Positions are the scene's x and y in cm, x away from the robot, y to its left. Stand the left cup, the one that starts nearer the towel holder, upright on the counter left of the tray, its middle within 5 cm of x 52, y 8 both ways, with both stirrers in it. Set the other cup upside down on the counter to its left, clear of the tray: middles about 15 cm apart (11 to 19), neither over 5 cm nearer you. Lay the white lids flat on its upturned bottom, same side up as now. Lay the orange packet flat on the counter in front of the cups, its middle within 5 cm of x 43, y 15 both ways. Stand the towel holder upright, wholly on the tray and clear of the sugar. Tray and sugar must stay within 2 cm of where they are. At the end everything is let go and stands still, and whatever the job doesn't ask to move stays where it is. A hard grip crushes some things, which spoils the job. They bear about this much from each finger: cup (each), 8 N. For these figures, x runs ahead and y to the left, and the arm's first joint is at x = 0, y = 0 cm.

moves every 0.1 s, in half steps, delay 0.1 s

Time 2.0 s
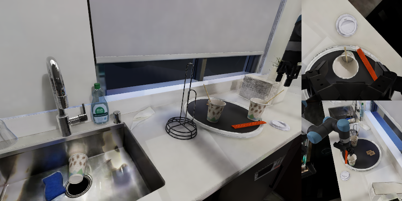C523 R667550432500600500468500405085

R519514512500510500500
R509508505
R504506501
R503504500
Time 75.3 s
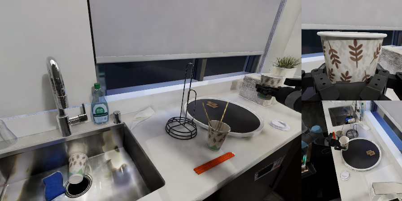C523 R641549427496500600600500504069

R498492493
R500496497
hold
hold
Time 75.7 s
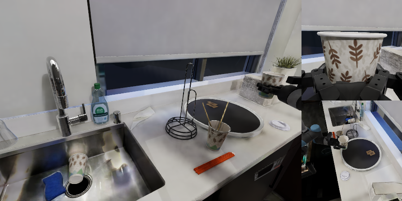C523 R641548426496500600600500504069

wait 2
R496502502501500499500
R487500502500498494500
R473498503498498487500
R455498505498498479500
R434494505494498471500
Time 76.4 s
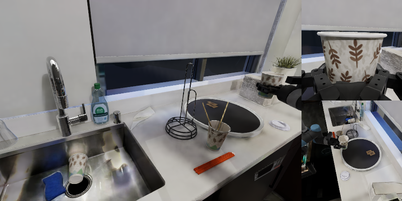C523 R640548426496501600600498504069

R415490504492496461500
R397488501492494452500
R379486496492494444500
R365484488491492435500
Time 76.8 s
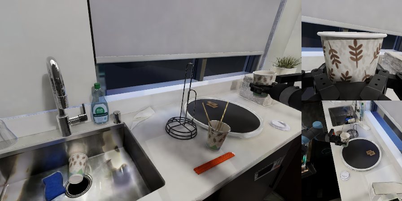C523 R630547426495504600598484506069

R353482480489490428500
R343480468488488421500
R336478457487484416500
R332476445488482411500
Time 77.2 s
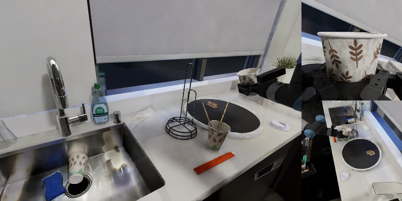C523 R613545424493511599589457511069

R331474431488480406500
R333470419491478403500
R338468408491476400500
R346466399492474401500
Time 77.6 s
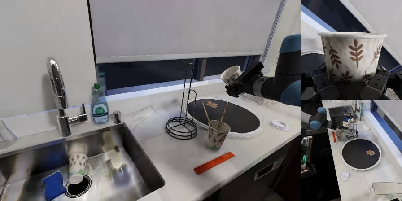C523 R593543417491519598565427521069

R356464391494472400500
R367462385495472404500
R379460383497472405500
R392460384498472409500
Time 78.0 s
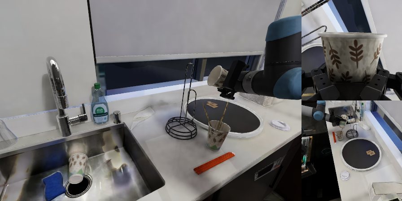C523 R575539404489527596528408529069

R408460387500472416500
R421462394502474423500
R434464406501478433500
R448468418501480442500
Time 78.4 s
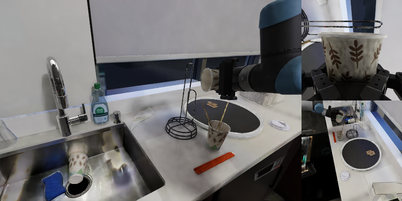C523 R564535391489531594491405531069

R460472434502484453500
R471478452501488466500
R481484470502492480500
R489490482502496489500
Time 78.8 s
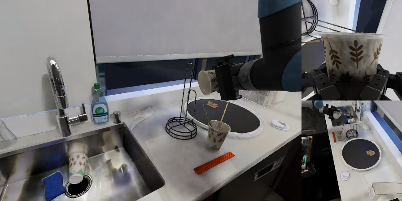C523 R558532382489534594469409529069

R494494492
R497496494
R497496497
R499496499
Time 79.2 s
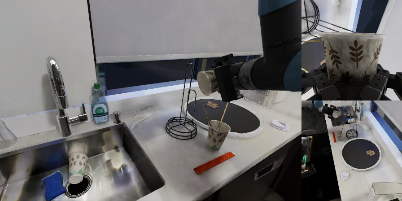C523 R557531381489533594466410528069

hold
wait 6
R497508503498500496500
R489528512499500483500
R477558520501502463500
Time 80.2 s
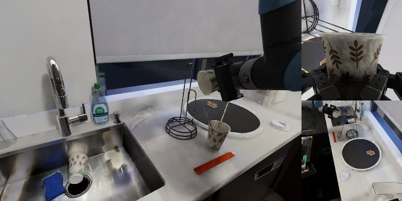C523 R557531381489533594465410527069

R462596527503502440500
R449632529504504418500
R437664522505504399500
R431690508504504385500
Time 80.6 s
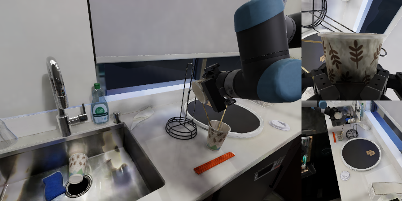C523 R553540384497533594447420527069

R430706488504504377500
R436714466501506374500
R445708448500506378500
R457690434499506388500
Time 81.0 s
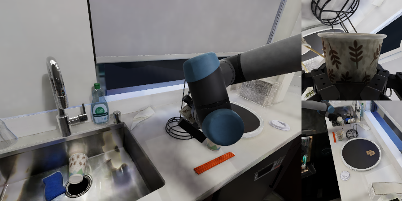C523 R545563384515529595415454527069

R468662434498506407500
R480622444498506428500
R488582460499504453500
R495550476499502472500
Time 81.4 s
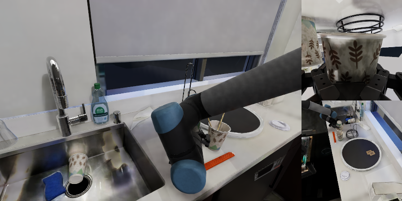C523 R540583377527520594405491529069

R498528487499502486500
R501516493498500493500
R501508496
R500506497
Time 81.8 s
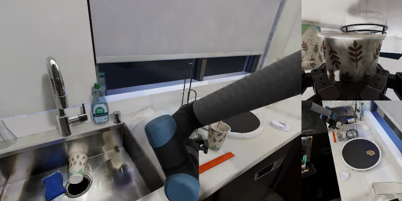C523 R540587375530518594405499530069

R501504499
R501504499
hold
hold
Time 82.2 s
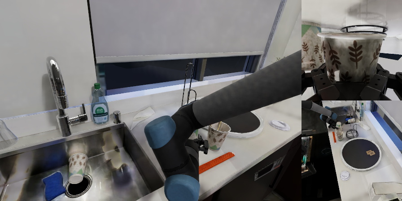C523 R540588374530519594405500530069

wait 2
R500504500
R500510500
R500512500
R500514500
R500514500
R499514501
R499514501
